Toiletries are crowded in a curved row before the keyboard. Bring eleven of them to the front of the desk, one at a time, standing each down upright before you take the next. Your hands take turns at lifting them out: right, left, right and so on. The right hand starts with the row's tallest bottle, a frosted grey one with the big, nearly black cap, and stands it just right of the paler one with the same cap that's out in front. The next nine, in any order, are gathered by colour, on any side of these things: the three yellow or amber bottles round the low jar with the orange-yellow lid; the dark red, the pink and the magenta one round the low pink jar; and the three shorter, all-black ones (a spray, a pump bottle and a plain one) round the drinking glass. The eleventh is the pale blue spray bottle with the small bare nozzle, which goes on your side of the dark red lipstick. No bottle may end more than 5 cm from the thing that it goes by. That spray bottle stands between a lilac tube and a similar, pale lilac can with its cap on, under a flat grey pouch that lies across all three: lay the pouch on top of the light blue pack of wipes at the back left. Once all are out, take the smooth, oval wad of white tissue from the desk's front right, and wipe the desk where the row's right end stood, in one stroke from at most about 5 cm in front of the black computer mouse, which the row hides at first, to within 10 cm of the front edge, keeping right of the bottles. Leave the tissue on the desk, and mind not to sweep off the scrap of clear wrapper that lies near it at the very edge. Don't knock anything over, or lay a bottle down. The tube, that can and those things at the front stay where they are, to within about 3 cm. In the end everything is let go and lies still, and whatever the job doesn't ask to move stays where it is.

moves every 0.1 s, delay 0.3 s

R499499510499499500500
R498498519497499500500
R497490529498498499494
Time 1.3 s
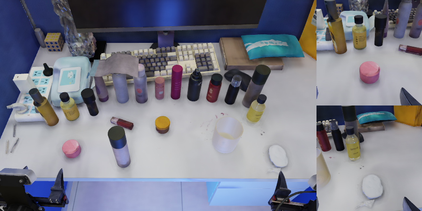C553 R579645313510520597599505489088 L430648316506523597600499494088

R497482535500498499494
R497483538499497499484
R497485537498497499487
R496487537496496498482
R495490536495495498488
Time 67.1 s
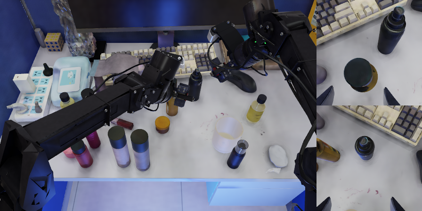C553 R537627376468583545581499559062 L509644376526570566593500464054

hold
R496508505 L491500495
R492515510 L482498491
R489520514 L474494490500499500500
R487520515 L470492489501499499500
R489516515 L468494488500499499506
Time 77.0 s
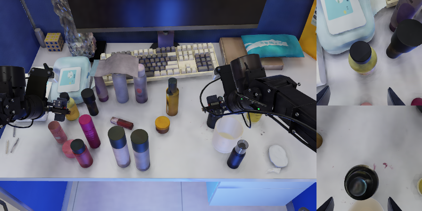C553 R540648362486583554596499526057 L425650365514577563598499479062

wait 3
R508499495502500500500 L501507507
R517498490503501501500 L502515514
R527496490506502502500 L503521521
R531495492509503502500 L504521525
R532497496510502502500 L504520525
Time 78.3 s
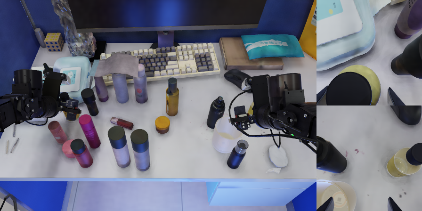C553 R561648355490576565598498517057 L428665375516578561597498477062

R516500508506500501500 L500497502501498501460
R514501508505500501500 L499497502501499501460
R512501508504499501500 L499487501501499500460
R511502507503499501500 L499476500501499500460
R505503505 L501470497
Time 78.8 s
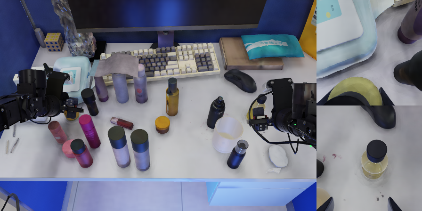C553 R572648358491569572599499514057 L428666377515578561598499478045

R500502504 L501469495502501500490
R498501503 L502476493
R498501502 L502481494
R498501502 L502485497
R498501502 L503486498
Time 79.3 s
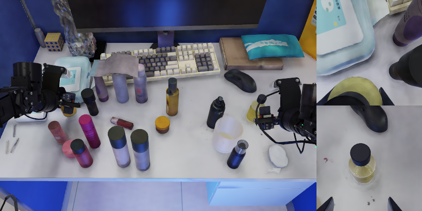C553 R574649359491568573599499513057 L428657375515578561598499478045

R499501502 L504487497
L505486497502502500490
L504487497
L504488496
L505488496
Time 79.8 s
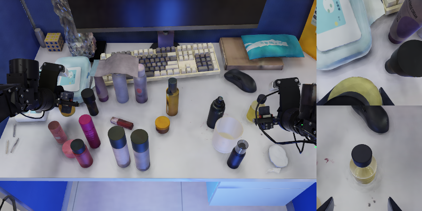C553 R574649359490568573599499515057 L429653373515578561597499477045

L504491498
L502494499
L501496500
L501496500
L501495500
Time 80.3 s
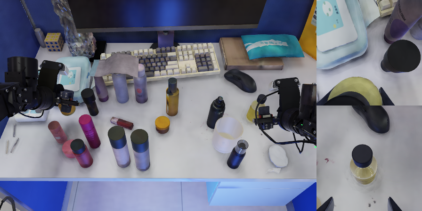C553 R574649359490568573599499515057 L430651372516577561597499476045

L501495500
L501496500
L500498500
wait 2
L505493495500501500490
L511487490
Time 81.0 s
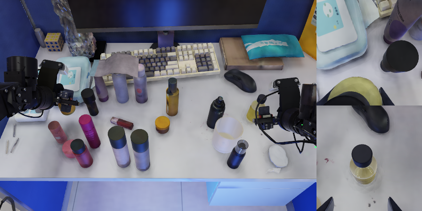C553 R574649359490568573599499515057 L430650372516577562597499476045

L520483486500503500490
L524484485499503500490
L528490489499503501490
L531493493499502501490
L533495499499502501490
L533496502500502500490
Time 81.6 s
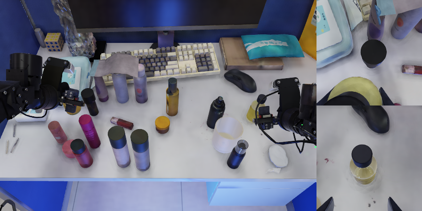C553 R574649359490567573599499515057 L442643366520577561595499470045

L533498505500502500490
L533502505499502501490
L532503505500502501490
L533503504500502501490
L533504505500502501490
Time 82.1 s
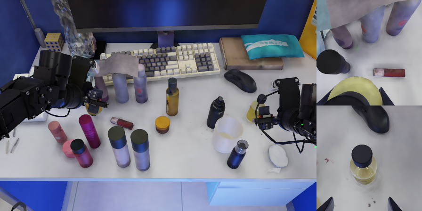C553 R574649359490567573599499515057 L458641366524577560593499464045

L533503505500502501490
L533504504500502501490
L533504503500502501490
L533505502500502501490
L533505502500502501490
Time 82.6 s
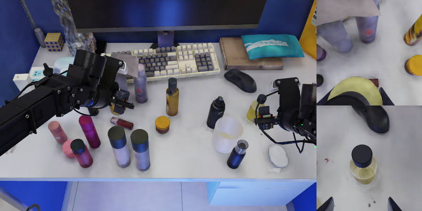C553 R574649359490567573599499515057 L477642366527577557591499458045

L533506502500502501490
L533506502500502501490
L533506502500502501490
L533506501500502501490
L533507501501502501490
